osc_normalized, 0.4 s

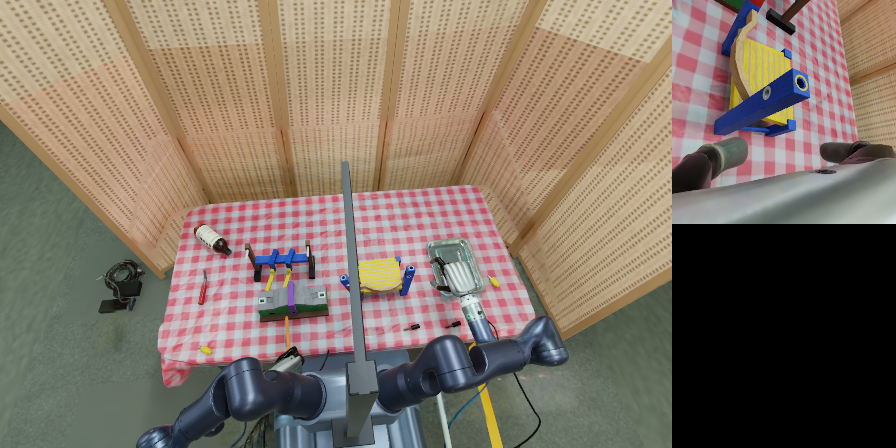R 353 -315 217, 49 65 -58, 77 0 64, 55, tips -13 84 129, -27 129 150, -30 76 98, -43 78 82, -58 81 72. L 172 189 49, 67 5 -74, 7 -100 0, 17, tips -4 93 114, 16 109 145, 17 78 90, 32 83 76, 51 85 69. Camera -151 23 1282, 56 -2 -83, -7 -100 -2

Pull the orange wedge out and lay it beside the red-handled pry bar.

[-0.031, 0.296, 0.087, -0.072, 0.131, 0.187, 0.18, 0.007, 0.027, -0.032, -0.003, -0.046, -0.006, 0.000, 0.000, 0.000, 0.000, 0.000, 0.000, 0.000, 0.000, 0.000, -0.002, 0.260, 0.047, -0.006, -0.079, 0.205, 1.00, 0.000, 0.000, 0.000, 0.000, 0.000, 0.000, 0.000, 0.000, 0.000, 0.000, 0.000, 0.000, 0.000, 0.000, 0.000]
